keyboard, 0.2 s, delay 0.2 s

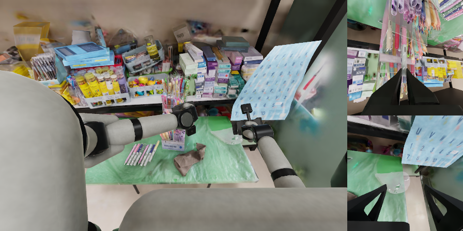R 353 611 527, 15 65 74, 98 -22 -1, 89. L 9 515 536, -35 63 69, -89 0 -45, 10. Base. Camera 781, -1 71 70, 100 2 0

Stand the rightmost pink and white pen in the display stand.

R> x1 L> f18 s2 x4
